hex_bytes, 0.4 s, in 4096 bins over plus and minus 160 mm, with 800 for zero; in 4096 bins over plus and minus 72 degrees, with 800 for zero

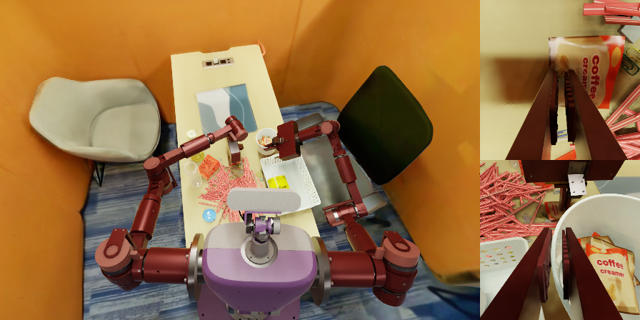R 127 1087 649, -76 65 7, -1 -11 99, 7. L -38 1207 673, 0 100 0, 23 0 -97, 4. Camera 1225, 0 88 47, 100 0 0

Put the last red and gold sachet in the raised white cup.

800800800800800800FFF8128577D67FA7FD7EF7DA
